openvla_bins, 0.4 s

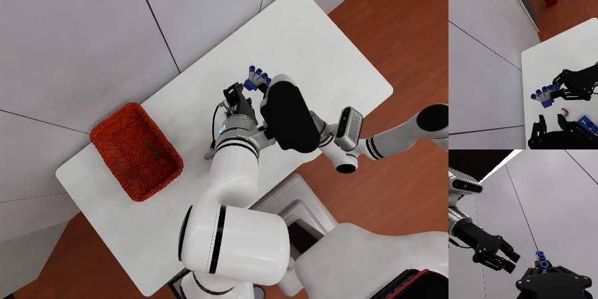R 91 -143 491, -76 -52 -39, 41 -85 33, 12. L 38 -110 456, 12 -59 80, 53 72 45, 29. Camera 825, 0 -9 -100

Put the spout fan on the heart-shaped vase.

111 140 123 160 147 111 0 98 153 117 133 110 164 115
